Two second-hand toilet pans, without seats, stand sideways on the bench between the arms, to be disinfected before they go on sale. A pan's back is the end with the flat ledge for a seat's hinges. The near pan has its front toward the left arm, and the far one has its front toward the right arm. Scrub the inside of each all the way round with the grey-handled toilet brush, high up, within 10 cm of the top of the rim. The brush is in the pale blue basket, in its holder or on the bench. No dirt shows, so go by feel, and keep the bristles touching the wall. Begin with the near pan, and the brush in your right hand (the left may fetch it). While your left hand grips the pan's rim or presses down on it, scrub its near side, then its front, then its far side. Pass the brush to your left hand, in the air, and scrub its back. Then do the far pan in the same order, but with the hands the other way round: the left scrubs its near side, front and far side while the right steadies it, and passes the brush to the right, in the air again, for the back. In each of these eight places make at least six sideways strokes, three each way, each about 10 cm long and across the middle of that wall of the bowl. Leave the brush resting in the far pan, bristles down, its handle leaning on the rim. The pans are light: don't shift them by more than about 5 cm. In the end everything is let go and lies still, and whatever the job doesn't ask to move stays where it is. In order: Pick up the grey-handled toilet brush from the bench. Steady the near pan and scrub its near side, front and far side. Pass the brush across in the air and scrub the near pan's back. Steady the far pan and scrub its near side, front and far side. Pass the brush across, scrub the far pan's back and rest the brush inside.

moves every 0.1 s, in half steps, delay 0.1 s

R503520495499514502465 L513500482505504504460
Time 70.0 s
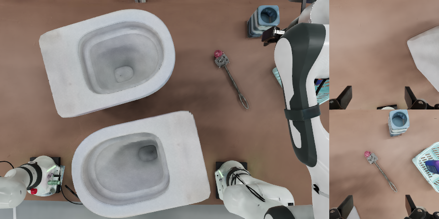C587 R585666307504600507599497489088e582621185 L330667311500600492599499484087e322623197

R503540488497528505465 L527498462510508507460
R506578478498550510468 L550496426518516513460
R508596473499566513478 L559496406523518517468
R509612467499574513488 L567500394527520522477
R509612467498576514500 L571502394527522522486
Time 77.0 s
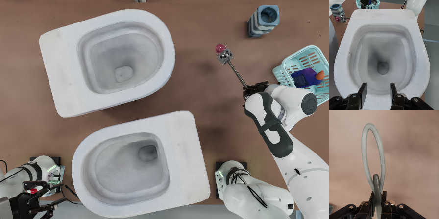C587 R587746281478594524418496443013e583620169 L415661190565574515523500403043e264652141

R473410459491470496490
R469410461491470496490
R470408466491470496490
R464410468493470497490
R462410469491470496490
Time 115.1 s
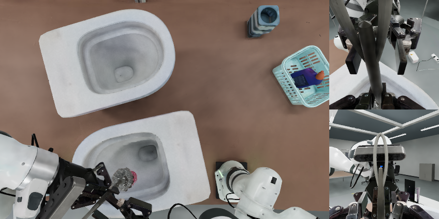C587 R460620198423491563563498577044e623635146 L462640198561564453439501421013e313620178

R574508479490516484500 L516544545472466498490
R560506513485524475500 L517556554464456496490
R537502553477532465500 L513568568460448495490
R530494569475536460500 L505572569460448495490
R523492579474538457500 L496576575463446494490
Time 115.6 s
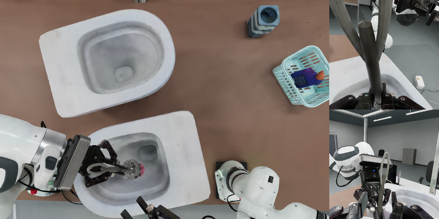C587 R477621201438513577577493564044e632641147 L465652212578550462470476408013e310620177

R521492578473538459500 L489576581468446494490
R523494579473534459500 L486572573472452494490
R525492578472532460500 L489566566476458495490
R520504584467518462500 L502548552484472497490
R518514590461504464500 L512536541492484498490
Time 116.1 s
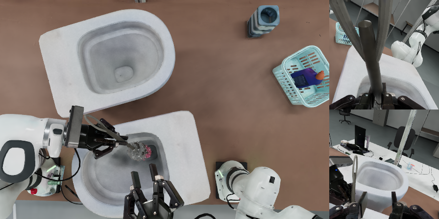C587 R484621225478553582587473541044e612627154 L463672232591539488510450414013e309620177

R514524602453488467500 L517516526498494499490
R516530602450480470500 L515508520
R510534602447476471500 L548500474
R511532604447474471500 L579494440
R507534603451472477500 L574498407
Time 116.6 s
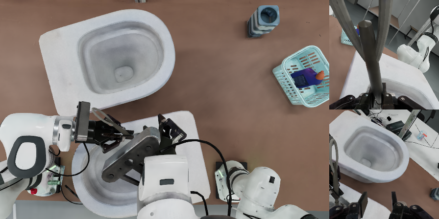C587 R489629250486584553573473563044e598621165 L470674231591539488511449414013e314619179

R505536604457468484500 L545500404
R506548605471460500500 L514500414
R504558605481454513500 L511498424
R504572605490448526500 L503500499
R501576606495446531500 L495502564
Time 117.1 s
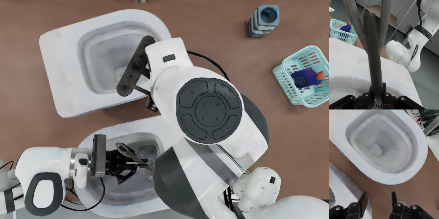C587 R492641277477595522545490589044e581620179 L479673210591539489512450414013e319619177

R496578608496446533500 L484500614
R495576606496446533500 L484502610
R496574608496446533500 L481500588
R498572609496446531500 L479502574
R498570598495450529500 L507502503
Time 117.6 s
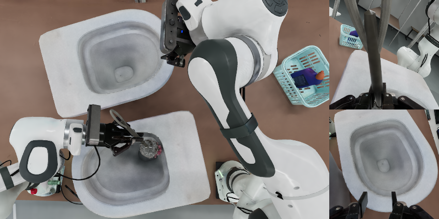C587 R494664307444583497495500600044e569625195 L474672235592538489511449415013e321619179

R497566587497456525500 L534504450
R492556549499472517500 L548504401
R493550525498484510500 L535502402
R491538505500494504500 L520500414
R495532502 L514500423
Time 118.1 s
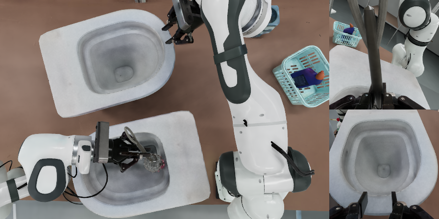C587 R494680320436575481473501596044e558637215 L482673215591539489511450414013e323619178

R497516501 L503500499
R495504496 L493500563
R496498498 L484502614
L484502610
L482502586
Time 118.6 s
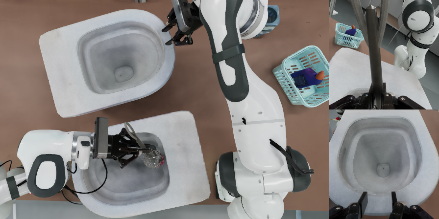C587 R494682320436574482473500596044e558637215 L480672228592539490512450414013e324619178

L479502574
L507502503
L535504448
L548504401
L536502400
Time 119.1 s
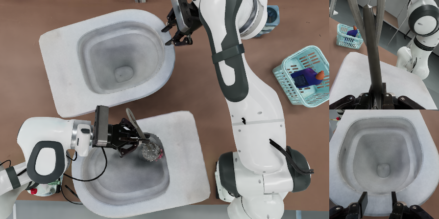C587 R493682320436574482473500596044e558637215 L484672225591539489511450414013e326619179

L520502414
L514502423
L501502498
L493502563
L485502612
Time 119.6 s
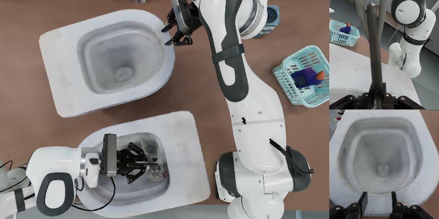C587 R493682320436574482473500596044e558637215 L486672217592539490512450414013e327620177

L485502608
L483502589
L479502574
L507504503
L535504448
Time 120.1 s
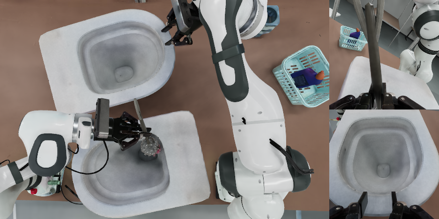C587 R493682320436574482473500596044e558637215 L482672236592538489511449415013e328620180

L548504403
L536502400
L519504412
L514504423
L501502498
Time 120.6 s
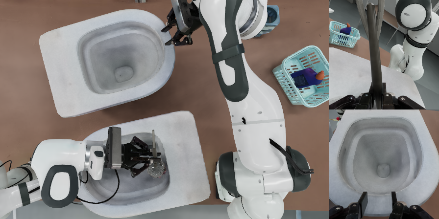C587 R493682320436574482473500596044e558637215 L490673214591539489511449414013e330620178

L494502565
L485502612
L485504608
L482504586
L479504574
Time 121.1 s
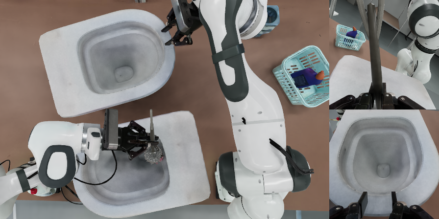C587 R493682320436574482473500596044e558637215 L487673234592539490512450414013e332620180

L506502505
L534504450
L548504401
L537504398
L516504408
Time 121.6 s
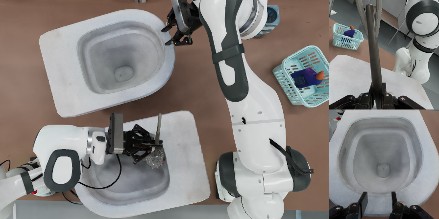C587 R493682320436574482473500596044e558637215 L493673221591539489511450414013e334620179

L506504412
L498502453
L496500489
L499502511
L501504503
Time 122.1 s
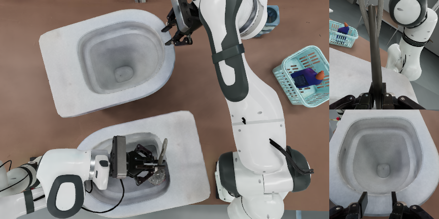C587 R493682320436574482473500596044e558637215 L494673210592539490512449415013e333620177

L501504498
hold
hold
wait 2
L487482505
L472464509
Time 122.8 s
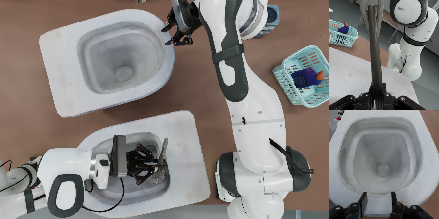C587 R493682320436574482473500596044e558637215 L493673210592539490512450414013e330620177

L457428511
L453408511
L461404526495496506490
L468412540491492514490
L471444572488482525490
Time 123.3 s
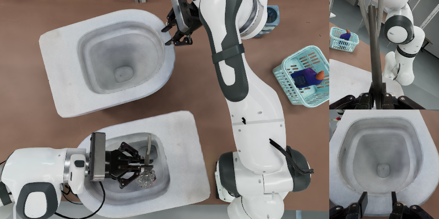C587 R493682320436574482473500596044e558637215 L484651216591541492516448416013e321619175

L467466599486474535490
L459492620488466541490
L459494622488460541490
L457494621496454536490
L452494621504450535490
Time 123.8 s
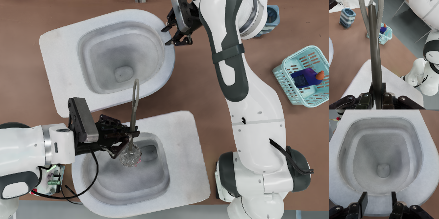C587 R493682320436574482473500596044e558637215 L473646246573567513557452433013e325619176

L449490618507446532490
L448490615507446532490
L444488615511444529490
L439488611512444526490
L432490603519442520490
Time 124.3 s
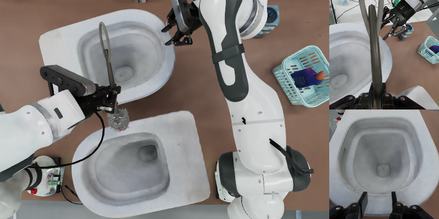C587 R493682320436574482473500596044e558637215 L458644276538580547591475468013e333621182

L427492599522442515490
L427496590526442510490
L426498587527442508490
L433504577527442508490
L439508569524444509490
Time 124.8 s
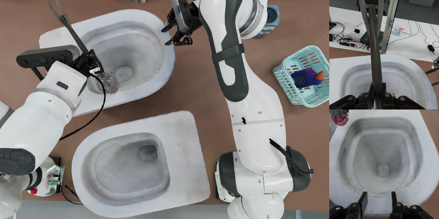C587 R493682320436574482473500596044e558637215 L440643298503570571598486510013e339623188

L458538547519458507490
L468562531515470505490
L477592507508486502490
L482604496505494503490
L489588490
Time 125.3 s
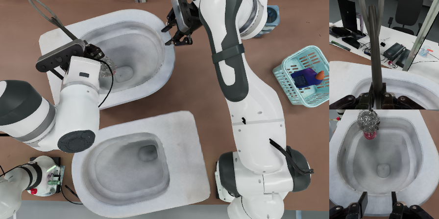C587 R493682320436574482473500596044e558637215 L431662306478561576592488536013e344625192

L489562495
L496522498
L496504500
L497494501
L497496501
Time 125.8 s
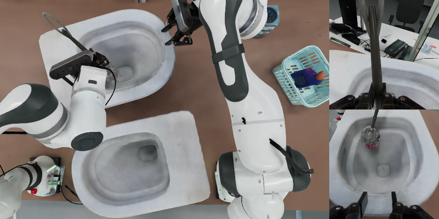C587 R493682320436574482473500596044e558637215 L430670305478560577592488536013e343624191

hold
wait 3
R503516495 L496502494
R504532491 L495504491
R503536493 L492508483
R502524496 L491510481
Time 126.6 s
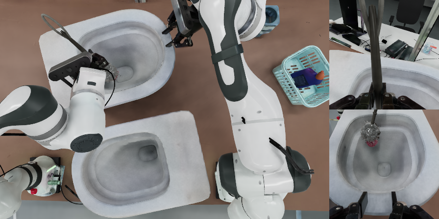C587 R494687319436574481473501596044e558637214 L429671304477559577592488536013e342624190

R501514498 L490512478
R501516498 L491510481
R499516497 L493508486
R499516497 L496506489
R499520497 L534498483
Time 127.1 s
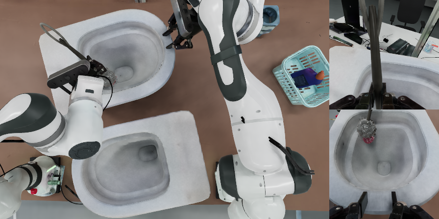C587 R494689319435574481473500596044e558636214 L427673300477559577592488536013e341623188

R499522497 L573492477
R499522497 L596492492
R499522497 L595500514
R499522497 L596500531
R499522497 L601496530
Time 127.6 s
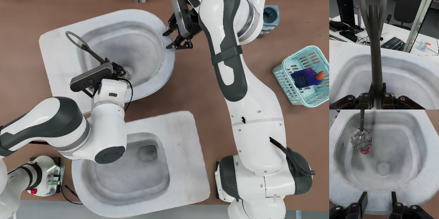C587 R494689319435574482473500596044e558636213 L446672298478559578592487536013e352629194

R499522497 L593496532
R499522497 L582498543
R499522497 L514498509
R499522497 L452494466
R499522497 L399492437
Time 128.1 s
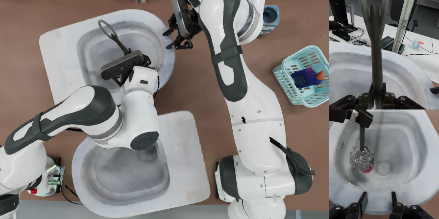C587 R494689319435574482473500596044e558636213 L459672302477559577592488537013e365640201

R499522497 L391496445
R499522497 L409512468
R499522497 L424512478
R499522497 L496504494
R499522497 L560502508
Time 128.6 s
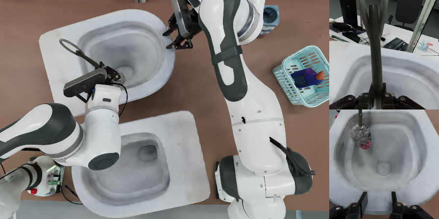C587 R494689319435574482473500596044e558636213 L438670293478559578592487536013e350628192

R499522497 L610506525
R499522497 L608506533
R499522497 L590494538
R499522497 L578492541
R499522497 L514498504
